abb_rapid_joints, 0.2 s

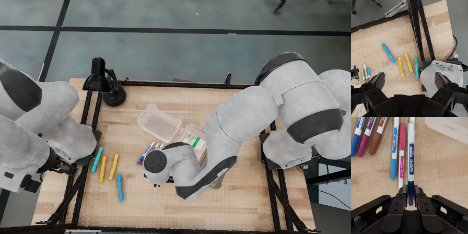R joints 3 30 4 -122 -4 151 73, -157 84 69, -1 0 -100, -17 -99 0, 11. L joints -18 -81 -21 -167 -21 87 22, -173 383 351, -1 0 -100, 28 96 0, 85. Camera -305 37 1043, 42 -1 -91, 2 -100 2
T_ROB_R: MoveAbsJ [2.8,29.6,4.4,-122.0,-4.0,151.4,73.1], vmax, fine, tool0;
T_ROB_R: g_MoveTo 10.6;
T_ROB_L: MoveAbsJ [-18.2,-80.8,-20.7,-167.2,-20.6,87.3,22.3], vmax, fine, tool0;
T_ROB_L: g_MoveTo 84.9;

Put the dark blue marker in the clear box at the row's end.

T_ROB_R: MoveAbsJ [-4.0,23.0,6.6,-122.9,-5.6,144.0,53.3], vmax, fine, tool0;
T_ROB_R: g_MoveTo 0.1;
